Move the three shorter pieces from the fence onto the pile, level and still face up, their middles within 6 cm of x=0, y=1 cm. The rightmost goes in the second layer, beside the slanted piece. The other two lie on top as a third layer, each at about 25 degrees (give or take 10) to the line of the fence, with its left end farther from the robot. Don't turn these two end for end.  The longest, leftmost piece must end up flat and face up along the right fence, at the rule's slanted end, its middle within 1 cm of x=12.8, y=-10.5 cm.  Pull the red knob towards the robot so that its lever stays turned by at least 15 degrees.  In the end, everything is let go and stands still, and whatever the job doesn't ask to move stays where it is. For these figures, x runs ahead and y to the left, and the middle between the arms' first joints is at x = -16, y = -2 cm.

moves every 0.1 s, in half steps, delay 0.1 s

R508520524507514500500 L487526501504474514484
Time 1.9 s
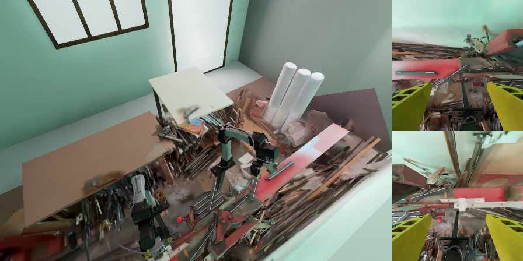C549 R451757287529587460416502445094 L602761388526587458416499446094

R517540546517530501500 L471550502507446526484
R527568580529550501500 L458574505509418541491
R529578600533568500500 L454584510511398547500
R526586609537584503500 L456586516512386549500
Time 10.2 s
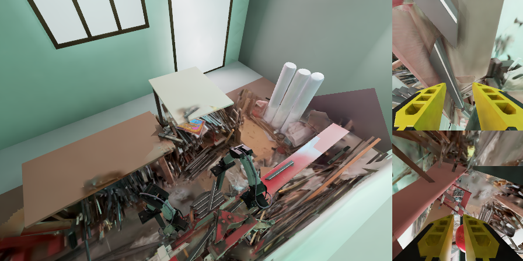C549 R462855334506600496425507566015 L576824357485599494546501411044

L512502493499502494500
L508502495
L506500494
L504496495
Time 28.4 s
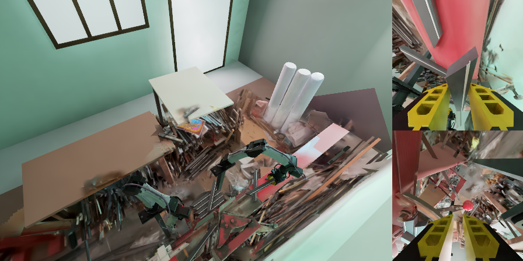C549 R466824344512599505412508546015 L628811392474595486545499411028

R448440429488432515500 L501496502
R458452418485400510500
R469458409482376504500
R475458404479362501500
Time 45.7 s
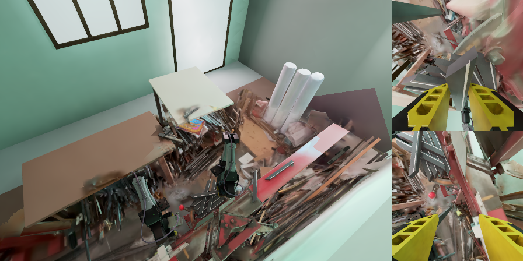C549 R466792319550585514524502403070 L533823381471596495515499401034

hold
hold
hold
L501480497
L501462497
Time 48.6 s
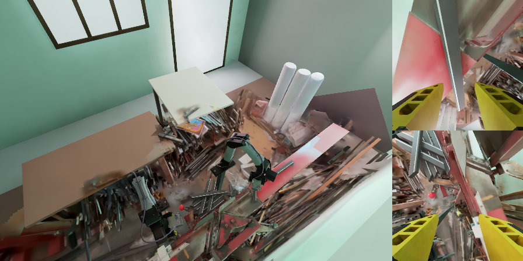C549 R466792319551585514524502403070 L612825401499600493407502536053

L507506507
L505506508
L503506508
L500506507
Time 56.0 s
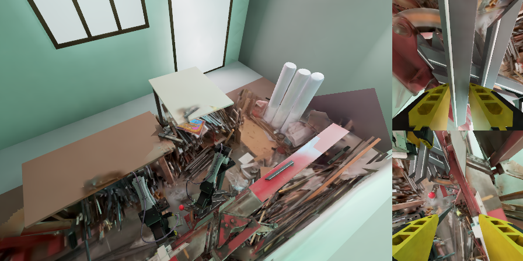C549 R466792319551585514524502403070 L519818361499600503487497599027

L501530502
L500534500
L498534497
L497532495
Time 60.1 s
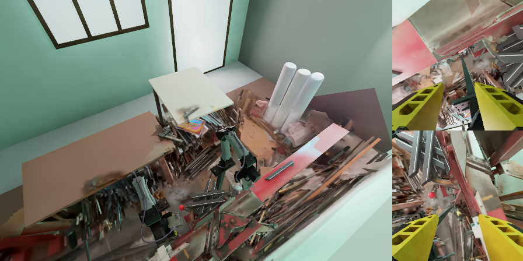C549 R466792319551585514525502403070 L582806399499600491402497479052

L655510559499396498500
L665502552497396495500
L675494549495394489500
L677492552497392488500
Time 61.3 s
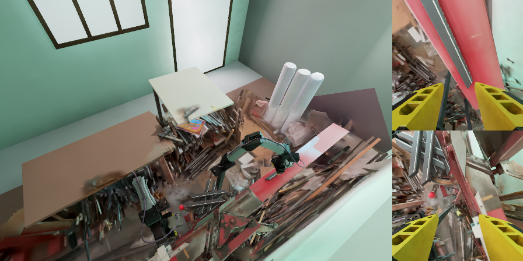C549 R466792319551585514525502403070 L648817421508600496517494402052

L580534537492452505500
L578534538490454506500
L569530535490458506500
L558526532491462508500
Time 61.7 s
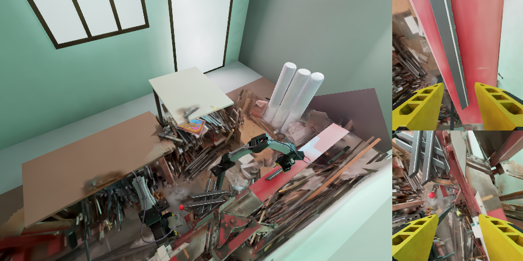C549 R466792319551585514525502403070 L663824425507600493539491409052

L532512520494474506500
L510500512496484505500
L493492507499492506500
L494490506499494503500
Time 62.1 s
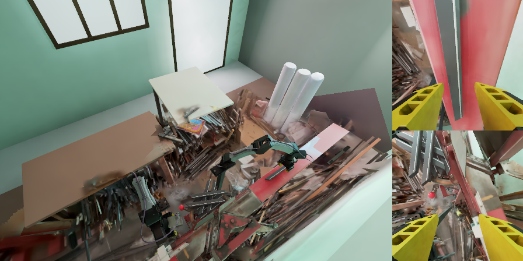C549 R466792319551585514525502403070 L669828427506599491550489414052

L498490508
L500490507
L500490507
L501490506
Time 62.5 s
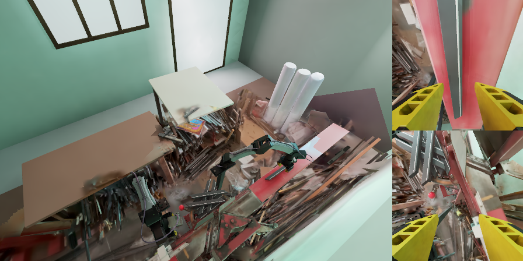C549 R466792319551585514525502403070 L668828427505599490552489415052

L503492505
L502494503
L501496502
hold
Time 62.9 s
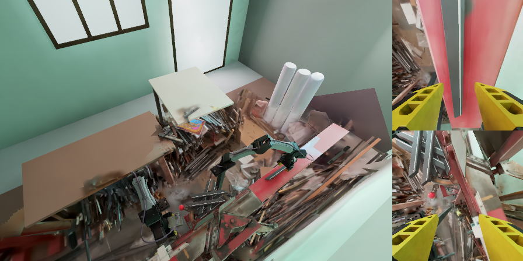C549 R466792319551585514525502403070 L668827428505599490552489416052

hold
L500510500
L500522500
L498534501
L498544501
L498548501
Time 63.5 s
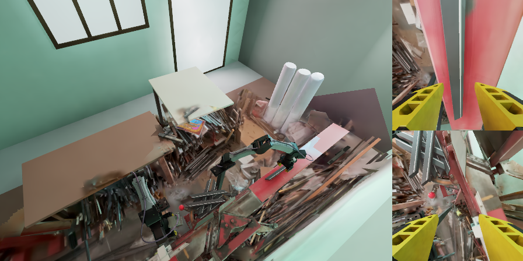C549 R466792319551585514525502403070 L668829428505599490552489416052

L501546502
L501540502
L501530502
L501522502
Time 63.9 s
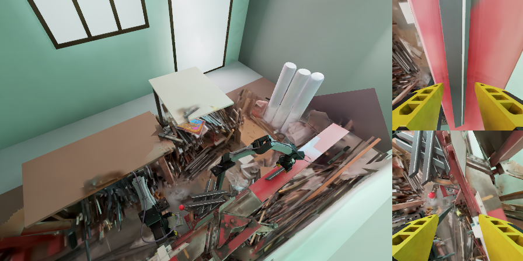C549 R466792319551585514525502403070 L668833428505599490552489416052

L498522501
L497522502
L496522500
L494522501
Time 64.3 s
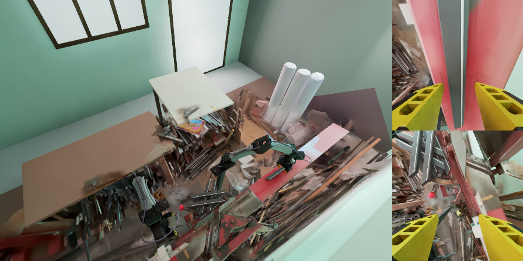C549 R466792319551585514525502403070 L668833428506599490552488416052

L494518501
L496512500
hold
hold
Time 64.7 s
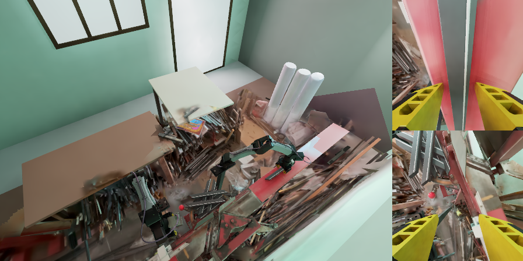C549 R466792319551585514525502403070 L668835428505599490553489416052

hold
hold
hold
L500498500501500502460
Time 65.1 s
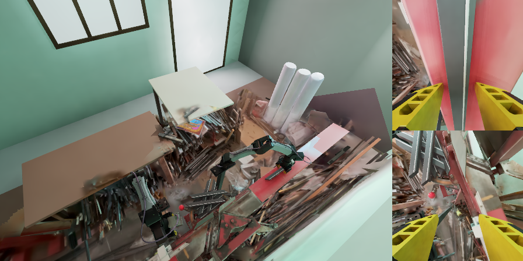C549 R466792319551585514525502403070 L668835428505599490553489416052

L500498500501500502460
L500498500500500500467
L500498500500500500474
L500498500500500500474
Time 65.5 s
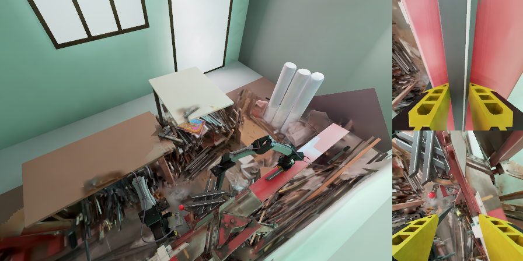C549 R466792319551585514525502403070 L668836428505599490553489416027

L500498500500500500474
L495470496
L487442491
L478416488
L474392481
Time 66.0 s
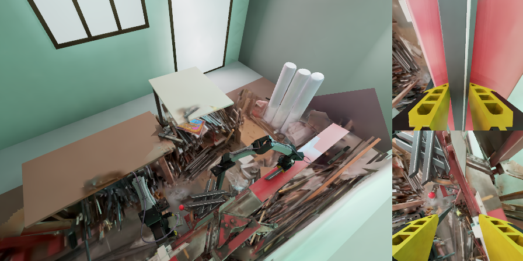C549 R466792319551585514525502403070 L666835428502600491553491416027

L444384474500502493490
L414384469503504489490
L375400458504506491490
L364420456506508491490
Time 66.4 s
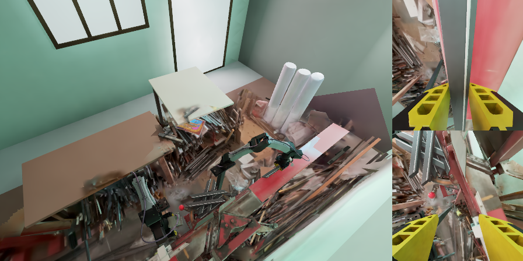C549 R466792319551585514525502403070 L655823426499600491552493415027

R519500523500502500486 L365436457505508490490
R539500547500502500486 L368444463507506489490
R563500578500504500493 L369448464506504487490
R574502591501512502500 L367448465506504487490
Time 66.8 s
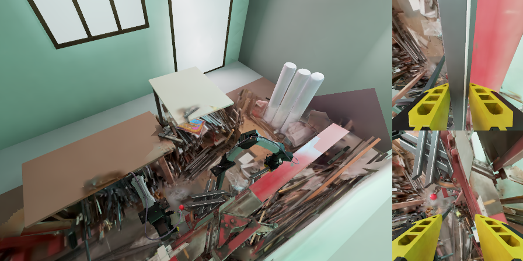C549 R470792324550585516529501404057 L629815419497600493547496412027

R582504593503520501500 L364450465507504489490
R588506584503528501500 L360454465506504491490
R591506577502534499500 L353462462507506496490
R596504574499536498500 L349470463506506499490
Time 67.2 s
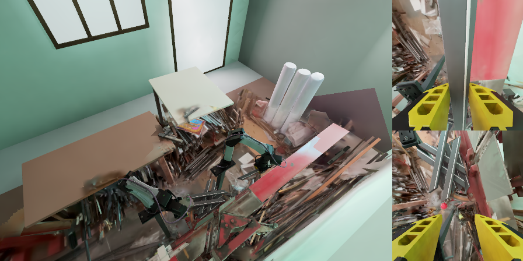C549 R483792344547586519535502406056 L607808412501600496541496409027

R602502573498536497500 L349480458506508499490
R608494571499534494500 L348488454506510499490
R617480573499534487500 L352494449504512500490
R620476578499530484500 L357498446503510498490
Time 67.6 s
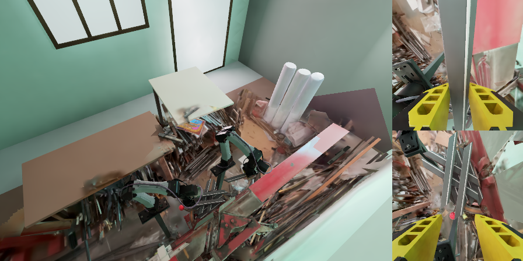C549 R495795361543589516530503405056 L582805403501600497527497404027

R619478584499528484500 L364502446502508496490
R615480586500526486500 L369504445501506497490
R597482569500522486500 L398502458500500496490
R581482553500520486500 L426502464500494496490
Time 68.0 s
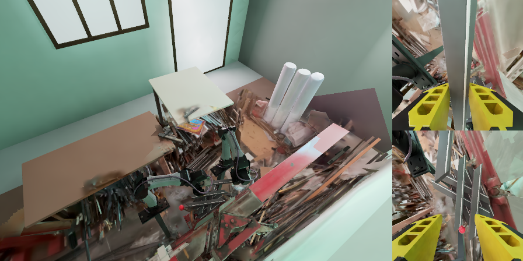C549 R511795377545588513524502403056 L558806394500600500509500400027

R553482524500518488500 L465496475495488496490
R536484505500514488500 L490490480492488495490
R523486495501510490500 L501490487491490496490
R520488494499508491500 L504490491492494495490
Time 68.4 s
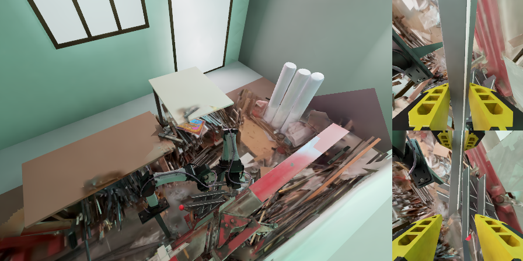C549 R517794383547588511519502402056 L551807391500600502511502401027

R518488496499508491500 L502490492492496495490
R518488496499506491500 L503490493492498495490
R517490497499504491500 L503490493493498497490
R513492499500504493500 L504490495493500497490
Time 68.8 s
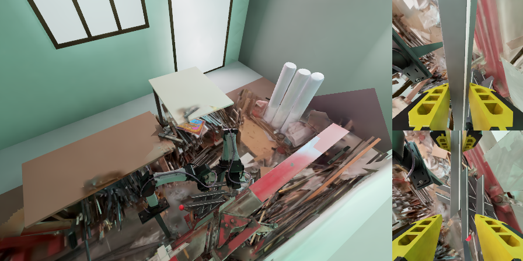C549 R518793382549587509517501402056 L551807390501600502513501401027

R509494499 L501492497
R504496500 L499496498
hold
hold
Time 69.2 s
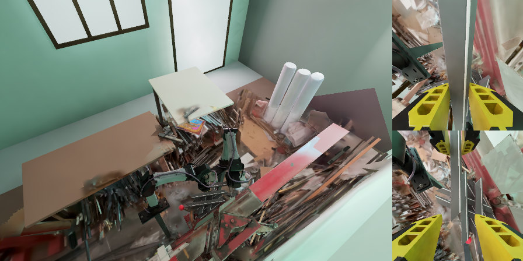C549 R519792382551585509516500401056 L551806390502600499514498401027

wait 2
R509516504
R519530504
R528542506
R530550507
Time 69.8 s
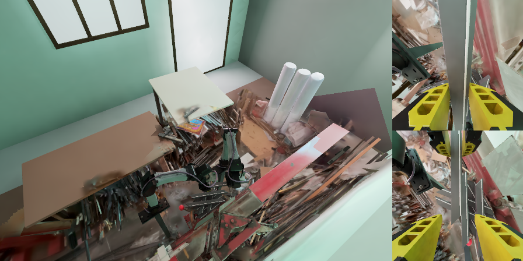C549 R521794382552585509516501401056 L551806389502600499513498401027

R529550508
R528550506
R517538504
R506526501
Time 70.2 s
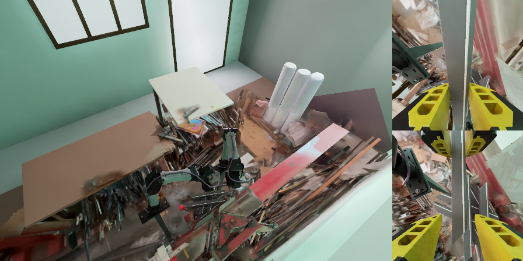C549 R526800384552585509516501401056 L551806389502600499513498401027

R496518498
R493516497
R492518495
R490518495
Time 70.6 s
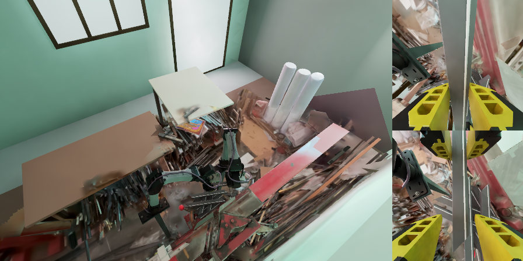C549 R527801385553584509516501401056 L551806389502600499513498401027

R490518495
R492514495
R496506498
hold
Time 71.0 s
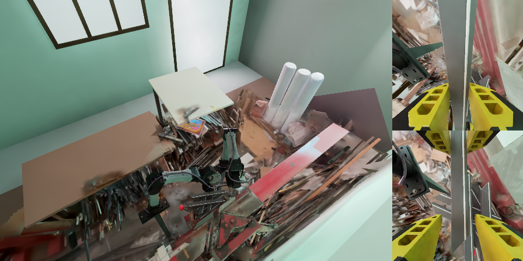C549 R526803384551585509516501401056 L551806389502600499513498401027

hold
hold
R500500500498498501460
R500500500498500501460
R500500500500500500463
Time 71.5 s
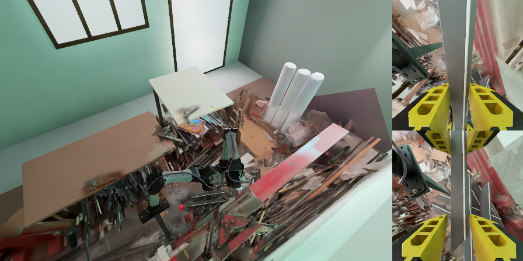C549 R526803384551585509516500401032 L551806390502600499513498401027

R500500500500500500474
R499500503500500500474
R500500500500500500474
R498500501
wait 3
L500500500500498500534
L500500500500498500534
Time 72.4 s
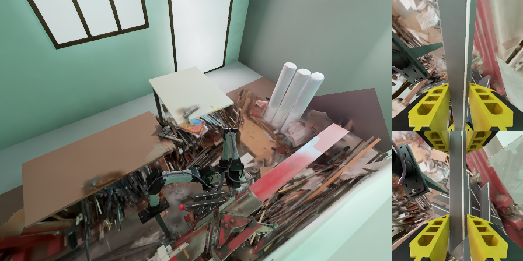C549 R526803384551585508516500401027 L551806390502600499513499401030

L501500502500498500527
hold
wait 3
L499476503
L499450503
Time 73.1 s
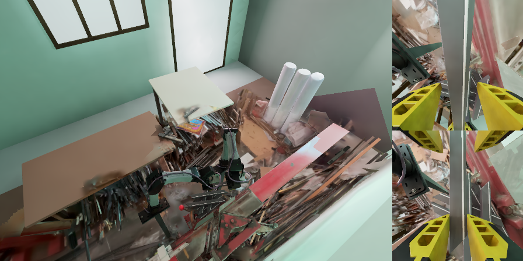C549 R526803384551586509516500401027 L551806389502600499514498401060

L513430506501508497534
L529420508499514494534
R479492478499494498490 L564426526501536483518
R457484454499488498490 L599430542502554473500
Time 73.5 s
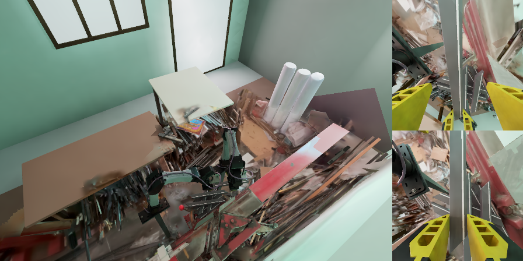C549 R526803384551586509516500401027 L553797389503600497511496401093

R426468419501480497490 L621428549499568465500
R411442400504474491490 L627426548499580461500
R400434393504468488490 L607434539501576464500
R391442398504462491490 L586444528501570468500
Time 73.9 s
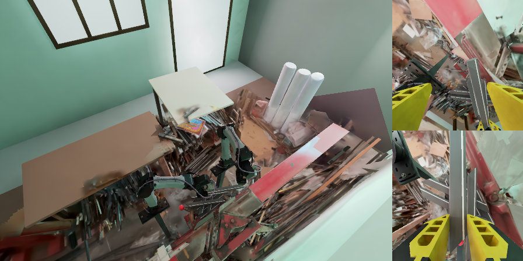C549 R514801369550586511521500402027 L571788396515599492487494401094

R388456405502456496490 L552464515503552479500
R383466408503454501490 L529474505502536485500
R382474409503454501490 L513480499498522489500
R379476413506454501490 L511480495496512490500
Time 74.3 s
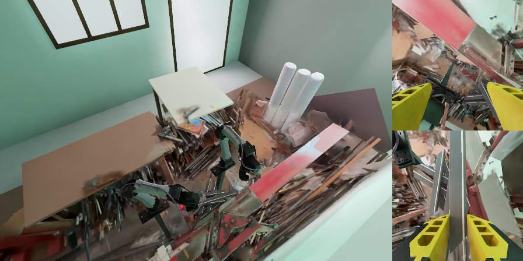C549 R498792347553584515529499404027 L579785400520598491465499406094

R383478415506454499490 L510480496495508492500
R391470417507454496490 L510480496495506492500
R405464416508454490490 L510482496496504493500
R414466415507456489490 L508488497497500495500
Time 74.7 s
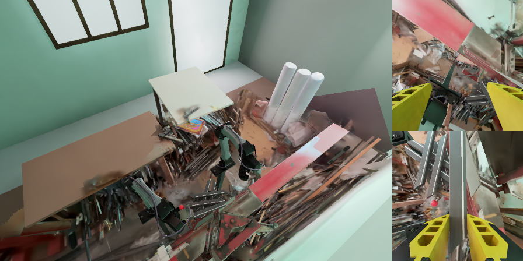C549 R479791324549585519536500407027 L580784400522597489461499408094

R426476416506460487490 L504496500
R441480417503464486490
R456488412500470486490
R465492404499476487490
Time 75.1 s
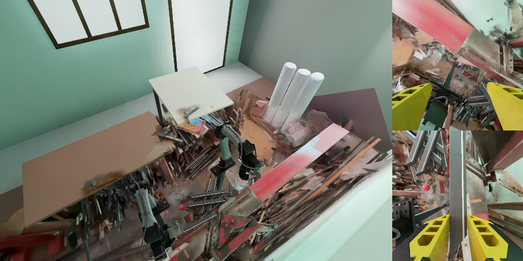C549 R467790303547585524546499411027 L580783400524597489461499408094

R476514413505480492490
R485532427511484498490
R498570463524486508490
R505598490533490519490
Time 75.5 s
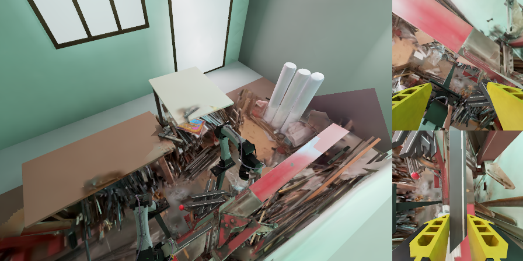C549 R463795285547584526552498415027 L580783400524596489461499408094

R518612510540492527490
R531612519542492530490
R553584540544494529490
R568554556544498529490
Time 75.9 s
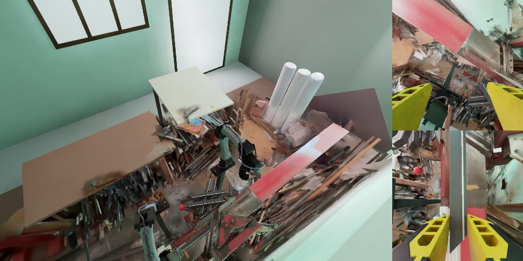C549 R466816285534583544556520420027 L580783400524596489461499408094

R585524574545502531490
R595508587549504533490
R580502589547506530490
R563498588544510525490
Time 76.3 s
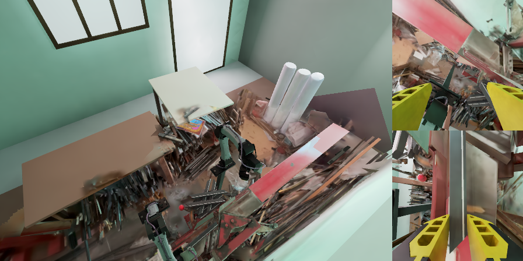C549 R481825292520579557556538427027 L580783400524596488461498408094

R543494579537512517490
R535494570529512512490
R532498565524512508490
R530506566523510507490
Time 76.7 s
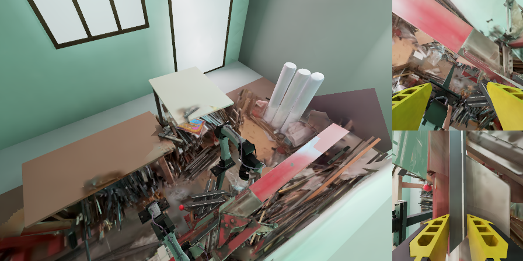C549 R489827300516575564552548430027 L580783400524596488461498408094

R523502552520508506490
R515494535517508504490
R506490525517508504490
R500488523517506504490
